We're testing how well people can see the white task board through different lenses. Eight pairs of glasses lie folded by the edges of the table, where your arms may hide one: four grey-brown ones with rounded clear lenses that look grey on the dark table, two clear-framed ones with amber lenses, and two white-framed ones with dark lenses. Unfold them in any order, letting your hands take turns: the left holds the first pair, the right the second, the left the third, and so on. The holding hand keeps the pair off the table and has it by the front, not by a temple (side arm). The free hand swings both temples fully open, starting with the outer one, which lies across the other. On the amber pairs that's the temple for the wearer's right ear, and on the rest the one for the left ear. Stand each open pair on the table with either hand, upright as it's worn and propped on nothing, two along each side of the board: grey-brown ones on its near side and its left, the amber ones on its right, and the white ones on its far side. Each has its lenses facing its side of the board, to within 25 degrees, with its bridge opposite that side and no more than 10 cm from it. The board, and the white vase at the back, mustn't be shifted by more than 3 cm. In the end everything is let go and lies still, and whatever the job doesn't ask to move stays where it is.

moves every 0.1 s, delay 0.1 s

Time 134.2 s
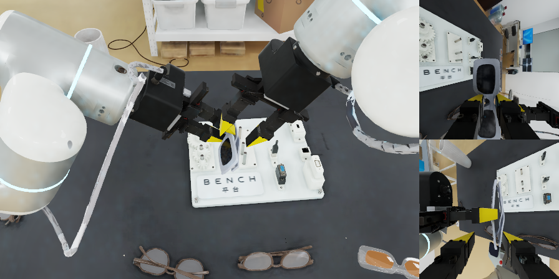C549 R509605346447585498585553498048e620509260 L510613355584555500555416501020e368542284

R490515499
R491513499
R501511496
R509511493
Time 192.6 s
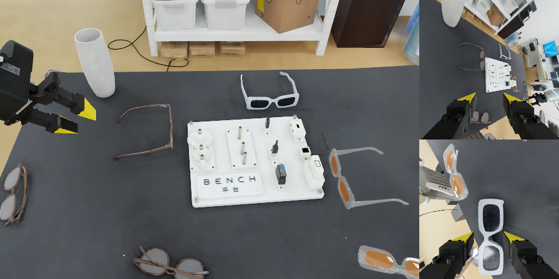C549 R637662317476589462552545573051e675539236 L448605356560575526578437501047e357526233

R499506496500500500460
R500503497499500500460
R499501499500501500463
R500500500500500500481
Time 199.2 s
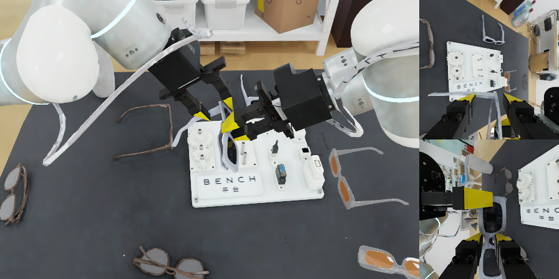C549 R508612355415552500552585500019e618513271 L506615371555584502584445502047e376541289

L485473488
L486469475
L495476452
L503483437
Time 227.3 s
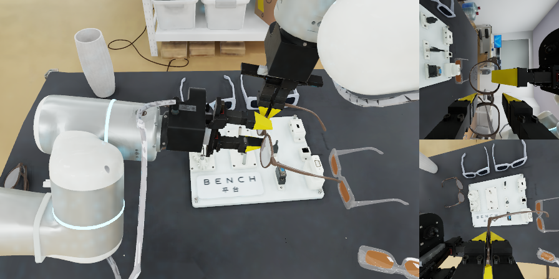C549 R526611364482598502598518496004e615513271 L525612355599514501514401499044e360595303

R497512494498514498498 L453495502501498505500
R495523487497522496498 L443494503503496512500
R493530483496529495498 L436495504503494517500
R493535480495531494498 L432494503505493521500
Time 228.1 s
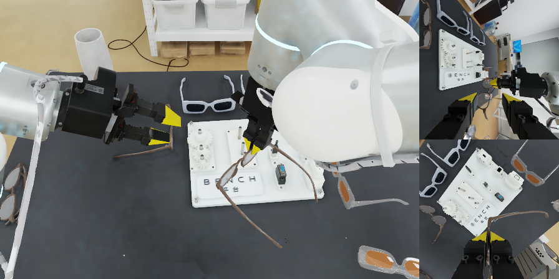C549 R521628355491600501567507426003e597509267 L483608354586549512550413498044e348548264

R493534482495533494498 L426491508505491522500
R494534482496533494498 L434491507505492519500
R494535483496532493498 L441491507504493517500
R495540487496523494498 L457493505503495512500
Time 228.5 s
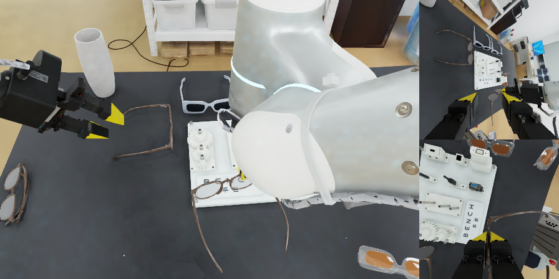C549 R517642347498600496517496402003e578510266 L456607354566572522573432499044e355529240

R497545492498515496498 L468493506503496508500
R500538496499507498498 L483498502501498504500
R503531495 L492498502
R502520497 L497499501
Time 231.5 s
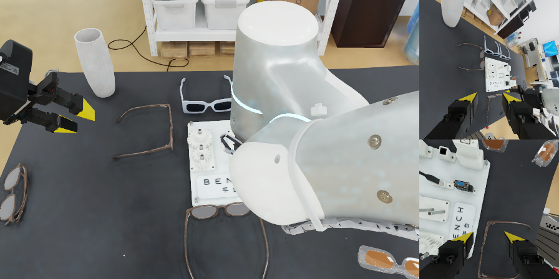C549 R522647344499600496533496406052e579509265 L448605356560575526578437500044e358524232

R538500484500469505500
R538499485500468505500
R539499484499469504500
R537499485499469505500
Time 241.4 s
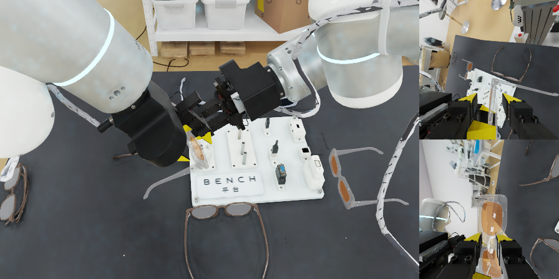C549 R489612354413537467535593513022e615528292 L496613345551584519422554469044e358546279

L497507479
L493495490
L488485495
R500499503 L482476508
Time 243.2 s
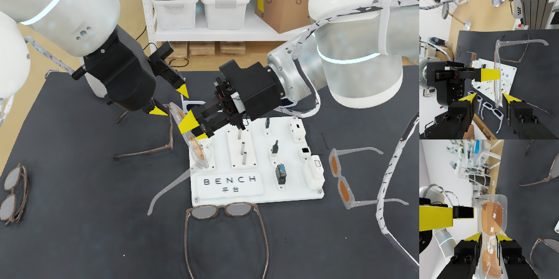C549 R489612354413537467535593513022e615528292 L487604365553582520422557472044e357548279

L512514503
L510511503
L500510502
L491510500
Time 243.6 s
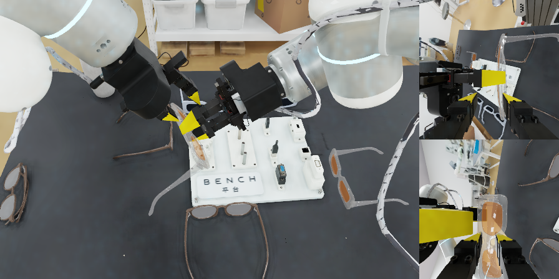C549 R490613355413538467535593513022e615528292 L491608366554582520423557473044e359551284

R498498499 L486511503
R499497499 L484511506
R499497499 L485503505
R499498500 L485495503
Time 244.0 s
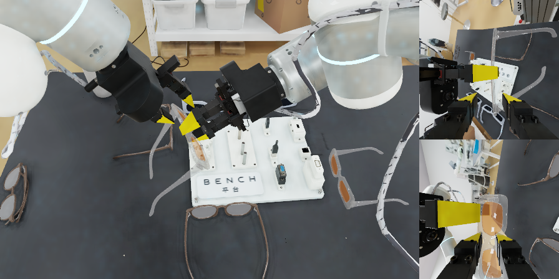C549 R489613354413537467535593513022e614528292 L487611367554582519422557473044e357551283

L498490492
R502501502 L512490482
R502502501 L515501485
R502502501 L510511495
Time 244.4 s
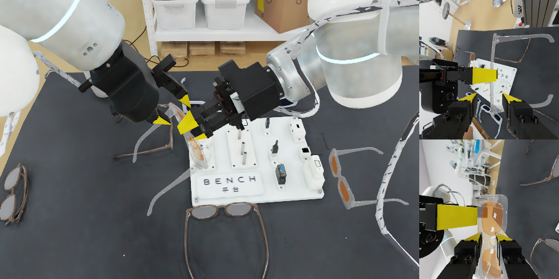C549 R489612354413537467535593514022e614528292 L487609364554582520423557472044e357550281

L494516508
L481516514
L480510517
L485507514
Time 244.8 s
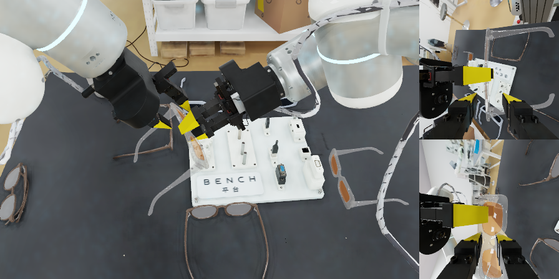C549 R489612354413537467535593513022e615528292 L484614368554582519422557473044e356551281

L488493504
L487483497
L489476492
L493475488
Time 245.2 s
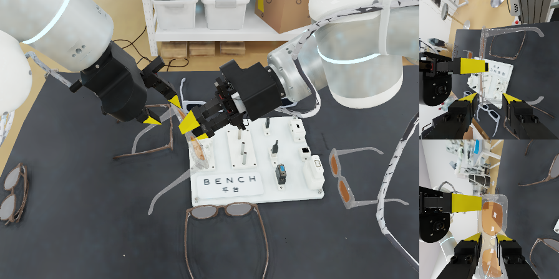C549 R489613354413537467535593513022e615528292 L481610367554582519423557472044e355550279

L500478489
L505479493
L505487497
L502492500
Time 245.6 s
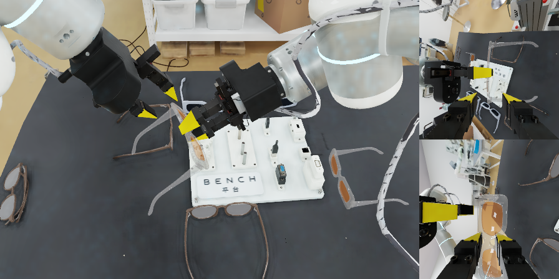C549 R489613354413537467535593513022e615528292 L482602364554582519423557473044e355546275

L500498501
hold
hold
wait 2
L501503501494503498482
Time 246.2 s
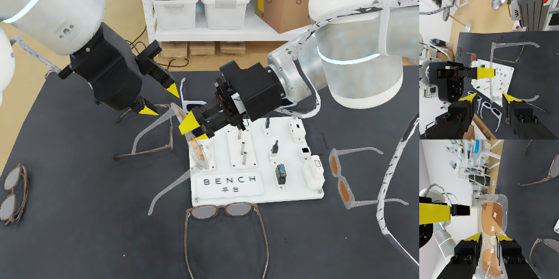C549 R489613354413537467535593513022e615528292 L482602364554582519423557472044e355546275

L502507501488506495482
L504510506484507492490
L504514507482508491500
L507514507488505494493
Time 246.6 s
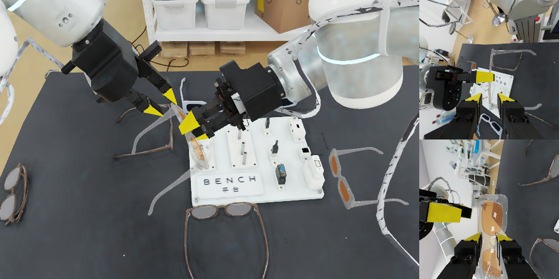C549 R489613354413537467535593513022e615528292 L483604363560580500423557470027e355551281

L509515506494501497493
L511513500
L510511499
L507507499500500500489
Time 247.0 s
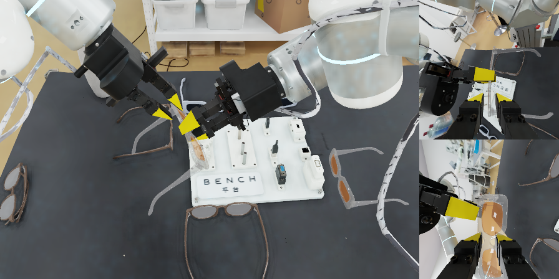C549 R489613354413537467535593513022e615528292 L486609365563577492425557467021e357558287

L504503499500500500489
L502501499500501500485
L501501499500501500490
hold
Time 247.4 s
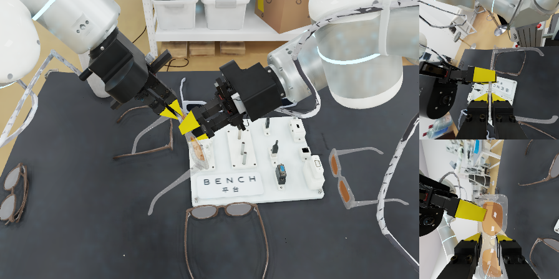C549 R489613354413537467535593513022e615528292 L487610365563577491425557467004e357558288

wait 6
R499499500500500500523
R499499500500500500523
R500499500500500500519
hold
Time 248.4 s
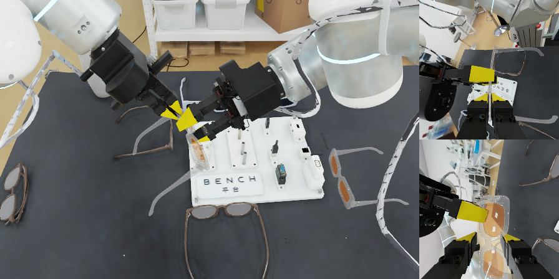C549 R489612354413537467535593514043e615528292 L487610364563577491425557468004e357559288

hold
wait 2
R511496504
R521492508
R536488514501503500500 L506501503499494499497
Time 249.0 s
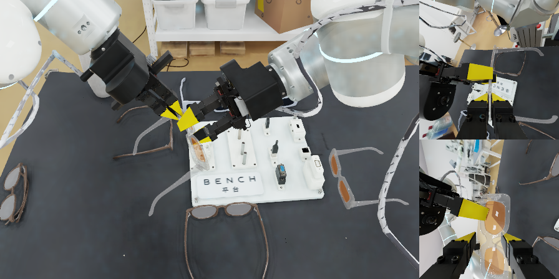C549 R492611354414537466535593514043e617527291 L487610364563577491425557468004e358558289

R545488516501504499500 L513503506497488499497
R556491510502507495500 L524509507494480499497
R563495505504510492500 L532511509492475498497
R566496498505511492500 L538514508490473498497
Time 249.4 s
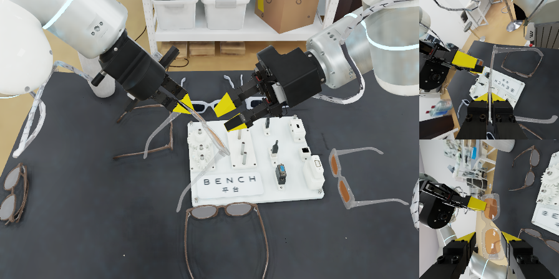C549 R509608359414543473541591513043e627525284 L493611369565576503437556446004e360558290

R566496495505510492500 L540515510490471498497
R567497494505510491500 L541515510491471499497
R566496495505511492500 L540515511491471499497
R565496494505510492500 L540514512491471499497
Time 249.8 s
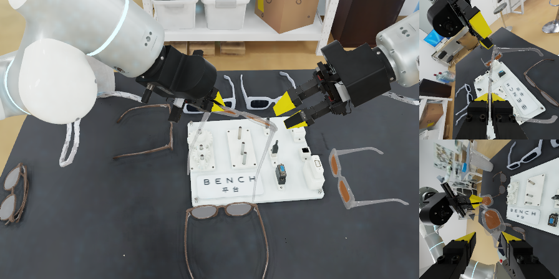C549 R535607359417555490554583512043e643522267 L508615375563575521472547416004e370555296

R566498494504510492500 L540514513491471499497
R565497495505511492500 L540513514491471500497
R565497495505511493500 L540513515492470500497
R563497493505510493500 L541511516493470500497
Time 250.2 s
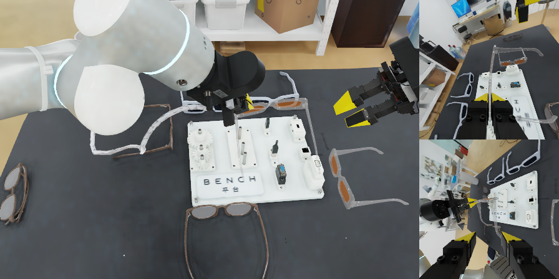C549 R561606359426567506567574508043e659527249 L522621380552578536516532407004e388548301

R565498494505510493500 L541511515492471500497
R560499495505509494500 L541511515492471500497
R555499495504509494500 L541510516493471500497
R539499496502507496500 L542510516493471500497
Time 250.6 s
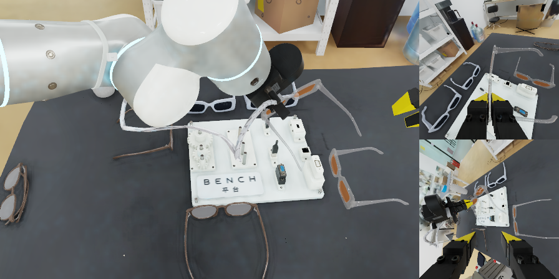C549 R585605358435574520576565503043e673537233 L537625387535583544558518421004e411541303

R527499497502504498500 L542509515492470500497
R514501498 L543509515492470500497
R505500499 L544508516492470499497
L545509516492470499497
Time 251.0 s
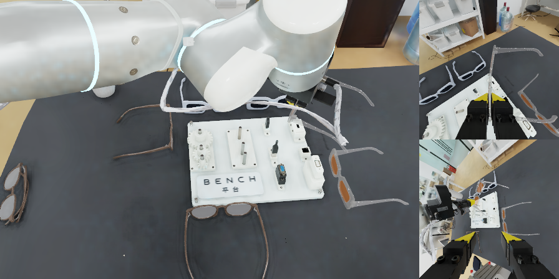C549 R595605357439575525578563500043e676541225 L552630393513590542591506459004e440542302

L544509517492469499497
L544514517493471498497
L544520517494472498497
L533534513495479499497
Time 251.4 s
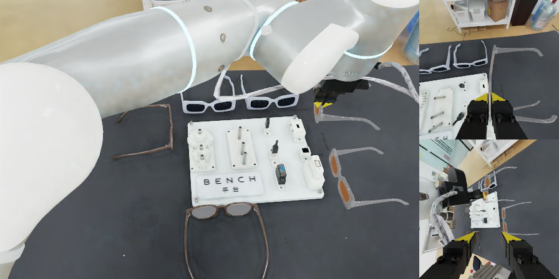C549 R594605357439575525578563501043e677541225 L566636398497595532600502502004e463555302

L525542510498487499497
L512548505498493499497
L504549503499497500497
L500538501
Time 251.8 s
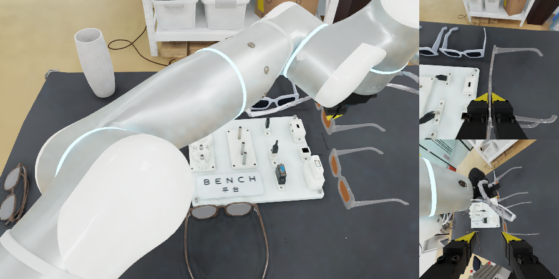C549 R595605357439575525578563501043e677541225 L573652400495595529599501514004e476570302

L499527500
L499517500
L499513501
L499508500
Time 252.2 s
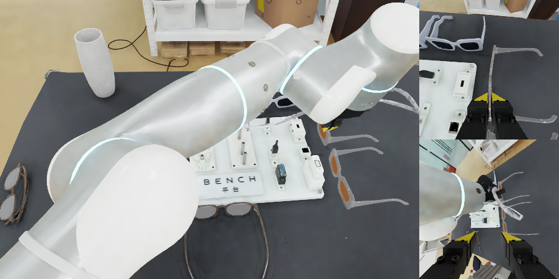C549 R595605357439575525578563501043e677541225 L573659400494595529599501514004e477574303

L499505500
L499502500
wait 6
R500501500 L500501501500500500517
R501501499500500499500 L500500501500500500517
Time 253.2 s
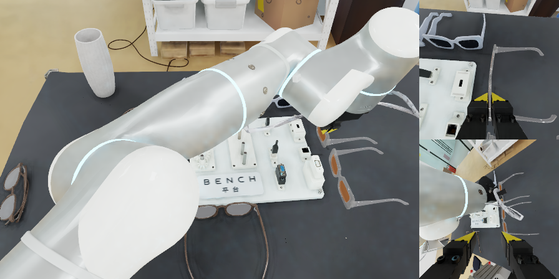C549 R595605357439575525578563501043e677541225 L573660400494596529599501514006e477575304

L501488497500500500512
L503475492
L491466488500500498524
L479465486500500497524
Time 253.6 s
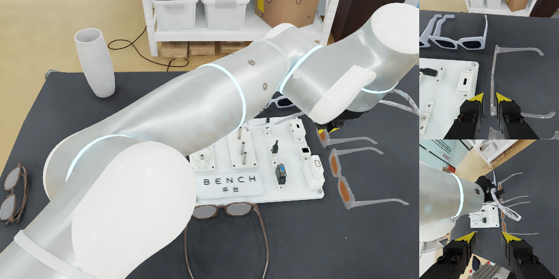C549 R595605356440576525578562501043e677541225 L572657399494596529599502515025e474571303

L454478485499500498514
L439488485498501498500
L428496483497501498500
L425498484497499497500
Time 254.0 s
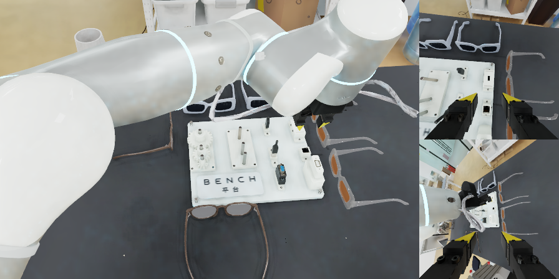C549 R595605356440576525578562501043e677541225 L556649394499596528599497514043e457553304

L425498483497499497500
L427498483497500497500
L427498483497499497500
L427498484497499497500
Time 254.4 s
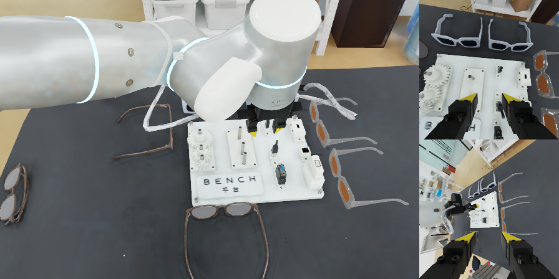C549 R595605356440576525578562501043e677541225 L529648388503597526599493514043e432540302

L428497484498499497500
L428497484498499497500
L428497484497499497500
L428497484497499497500
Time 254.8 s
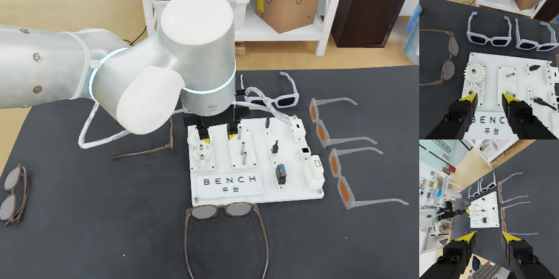C549 R595605356440576525578562501043e677541225 L499648382507597523599490513043e407533295

L429496485498498497500
L429496485498498496500
L429496485498498496500
L428497485498497496500
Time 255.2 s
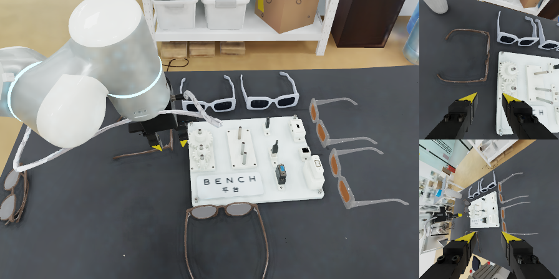C549 R595605356440576525578562501043e677541225 L476647377511597520598486513043e389530286

L429497485498498496500
L429497485498498496500
L428496485498497497500
L428496485498497497500
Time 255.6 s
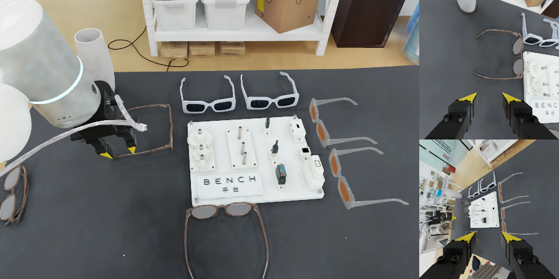C549 R595605356440576525578562501043e677541225 L450646371515597518598482513043e373529272

L430496486498498496500
L429497486498497496500
L428497486498497496500
L428496486498497497500
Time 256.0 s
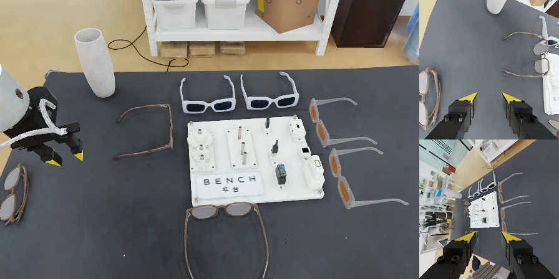C549 R595605356440576525578562501043e677541225 L424645366520597515597478513043e362529256

L428496486499497497500
L428496487499497497500
L435507489499496497500
L443516493499497497500
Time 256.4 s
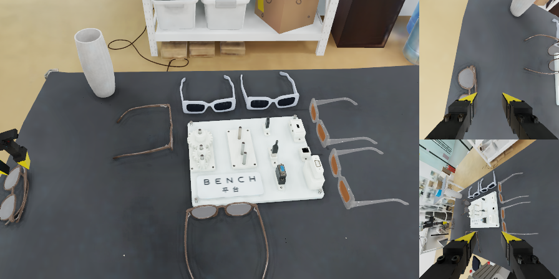C549 R595605356440576525578562501043e677541225 L398645360524596513595474514043e358528244

L468523495
L487524500
L501515501
L504507500
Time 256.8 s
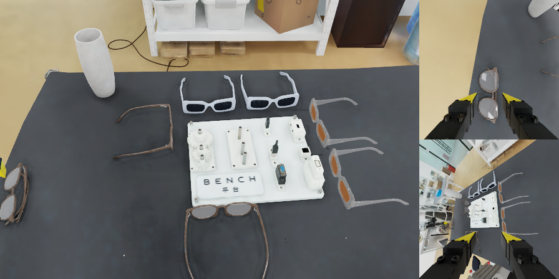C549 R595605356440576525578562501043e677541225 L386652359526596513595472517043e356529244

hold
hold
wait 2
L503509499501500499500
L506518497502501498500
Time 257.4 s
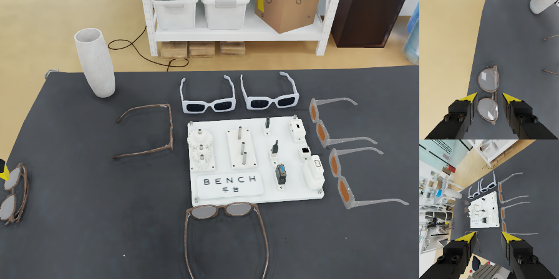C549 R595605356440576525578562501043e677541225 L387653360526596513595472517043e356530246

L509524492500501497500
L508523492
L506518496
L505515499
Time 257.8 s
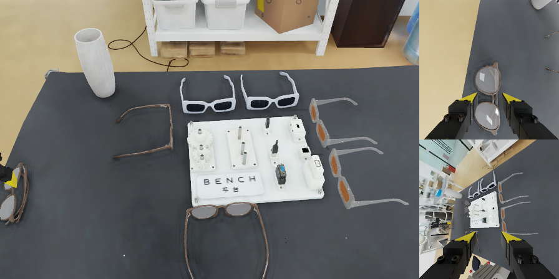C549 R595605356440576525578562501043e677541225 L389660359528595515594469516043e355532249

L504512500
L504511500
L503507499500501499460
L502503499500501499460
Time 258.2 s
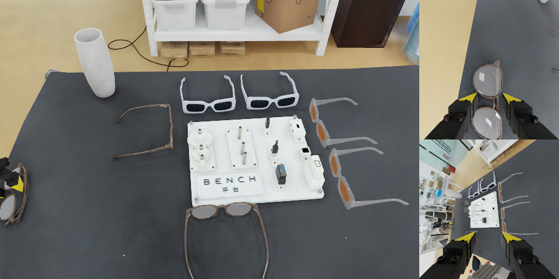C549 R595605356440576525578562501043e677541225 L391664359529595514594469515036e355533252

L500501499500500500471
L501500500500500500483
L501500500500500500483
L501500499500500500483
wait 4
R492499499499501499500 L500488500
R485497498 L500475500
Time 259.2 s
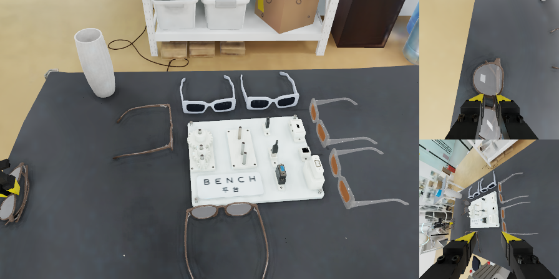C549 R595605356440576525578562500043e676541225 L391665358529595514594469515018e355533252

R473495495498501498500 L505462504501501499490
R466494493497501497500 L511455506502502498490
R456491492498500497500 L530458506501504495490
R452490491498501497500 L546463506501505492490
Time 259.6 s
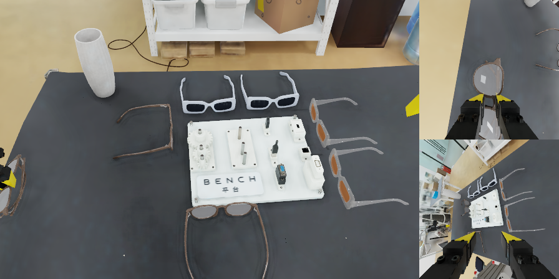C549 R585603355442578524579561494043e675539228 L395653357532594511593466514018e356530246

R450491490497501496500 L560470504500508490490
R449491489497501496500 L566474501499509489490
R449490490497501496500 L568477501499509489490
R449490490497500496500 L570478500499510489490
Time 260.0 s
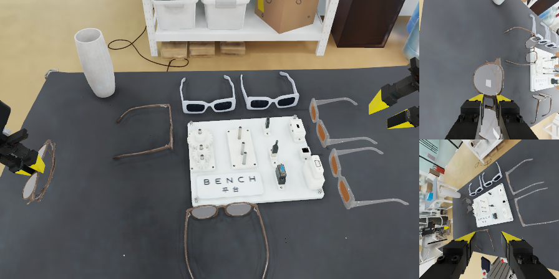C549 R568599352446581523581557486043e670534235 L417642358546589506588454507018e357529247

R449490491497500496500 L570479499499510489490
R450489492497501496500 L570478500499510489490
R450489491498501496500 L570479499498510489490
R450489491498501496500 L570479499498509488490
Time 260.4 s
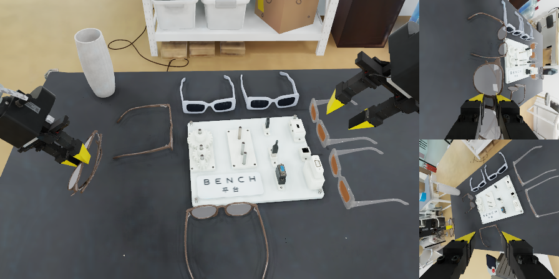C549 R549596349451585520583552479043e662528243 L442634357560580498580440498018e359531254

R450489491497501496500 L570479499499509488490
R450489492497501496500 L569479498499510489490
R449489492497501496500 L570479498498510489490
R448491492497501496500 L570478499498510489490
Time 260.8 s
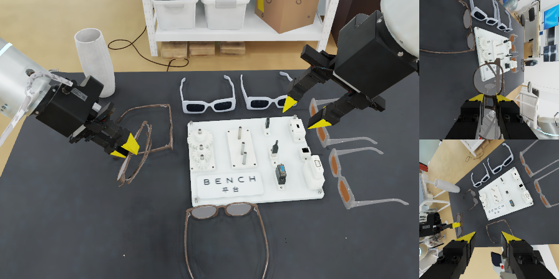C549 R531592345456588517584547473043e651521251 L468626356571570488569428492018e362534266

R453499494498501497500 L570478499499510488490
R458508496498501498500 L570478499499509488490
R468518499 L565480499499508489490
R475522501 L560481498499508490490
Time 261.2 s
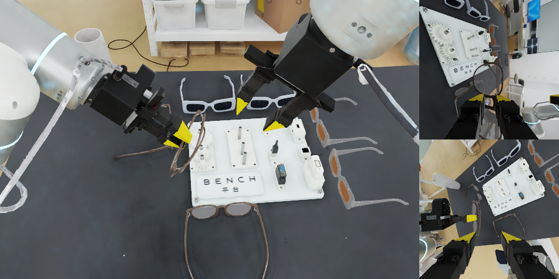C549 R515592344459590515585544469043e638516258 L494618356579557478555418486018e367539279

R485521502 L545485499499506493490
R492518501 L532489500500505495490
R497511501 L516494502500502497490
R499506501 L506497502
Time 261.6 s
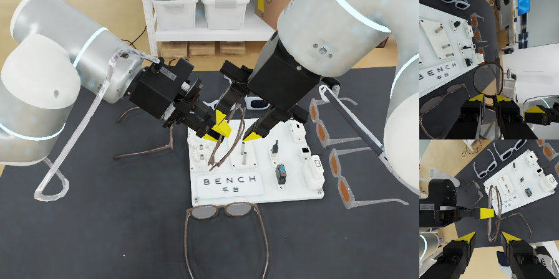C549 R509598344459590514585543470043e632514262 L509613355582550471547413484018e372543288

R500502501 L501498502
L501498502
L501499502
L501499502
L500499501
hold
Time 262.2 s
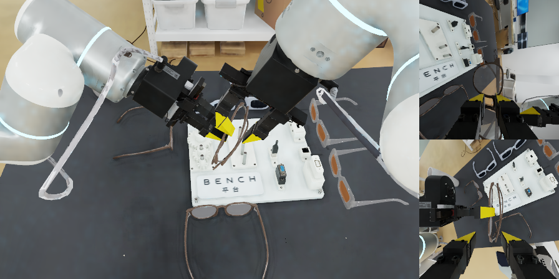C549 R509599344459590514585543469043e630514263 L510613355582549471546413484018e372544289

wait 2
R487508503500502498500
R475517505500503497500
R476522503500501497500
R484521502
R493516502
